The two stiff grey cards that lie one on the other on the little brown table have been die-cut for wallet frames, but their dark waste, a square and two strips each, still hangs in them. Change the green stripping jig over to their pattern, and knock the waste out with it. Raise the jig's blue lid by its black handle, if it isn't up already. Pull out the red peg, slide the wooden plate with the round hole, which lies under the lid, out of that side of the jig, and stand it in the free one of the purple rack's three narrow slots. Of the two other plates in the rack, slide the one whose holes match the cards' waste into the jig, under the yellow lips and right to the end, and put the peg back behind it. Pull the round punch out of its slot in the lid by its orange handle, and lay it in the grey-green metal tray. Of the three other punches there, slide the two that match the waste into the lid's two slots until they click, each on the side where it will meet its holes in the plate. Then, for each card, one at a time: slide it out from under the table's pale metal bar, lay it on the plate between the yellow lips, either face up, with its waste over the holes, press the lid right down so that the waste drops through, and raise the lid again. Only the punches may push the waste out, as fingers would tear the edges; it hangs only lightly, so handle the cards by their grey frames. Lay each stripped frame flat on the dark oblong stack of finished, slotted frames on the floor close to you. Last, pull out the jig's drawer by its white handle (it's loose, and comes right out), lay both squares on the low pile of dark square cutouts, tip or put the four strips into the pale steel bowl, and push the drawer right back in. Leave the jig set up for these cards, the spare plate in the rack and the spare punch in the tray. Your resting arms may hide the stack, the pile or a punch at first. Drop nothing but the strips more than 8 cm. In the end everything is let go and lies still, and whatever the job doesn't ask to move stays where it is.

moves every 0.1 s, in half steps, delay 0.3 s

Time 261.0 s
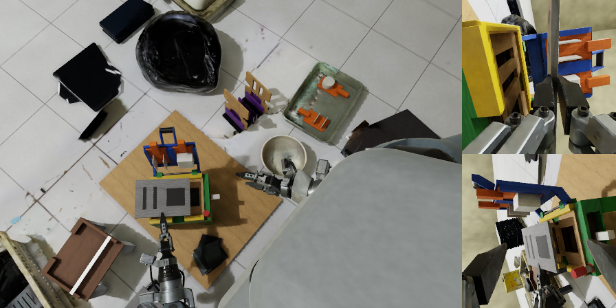C572 R508727304413540528539592489078e645646304 L449747283481499598508400501006e474683144

L514512501
L514510501
L514510501
L514510501
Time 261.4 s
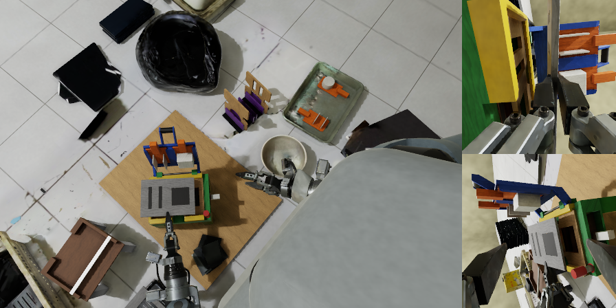C572 R508727304413540528539592489078e645646304 L452750283481499598507400501006e477685147

L513510499
L508506500
L504502502e511502501
Le510502499
